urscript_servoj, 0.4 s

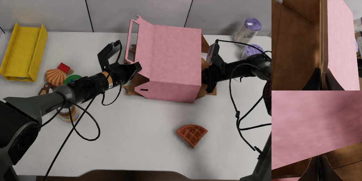R joints -14 137 -86 55 65 -110, 427 -233 28, 7 75 -65, 91 -32 -26, 0. L joints -31 112 -57 38 -28 -90, 407 -5 157, 58 -68 -45, -7 -59 80, 2. Camera 10 5 863, 40 -1 -91, 0 -100 1
servoj([-0.2465, 2.3833, -1.4933, 0.9686, 1.1269, -1.9285]) # right
rq_move(255) # right
servoj([-0.5409, 1.9506, -1.0030, 0.6655, -0.4949, -1.5773]) # left
rq_move(249) # left

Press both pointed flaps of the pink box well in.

servoj([-0.2886, 2.3797, -1.4798, 0.9349, 1.1539, -1.9447]) # right
servoj([-0.5414, 1.9505, -1.0072, 0.6894, -0.4740, -1.6009]) # left
rq_move(255) # left
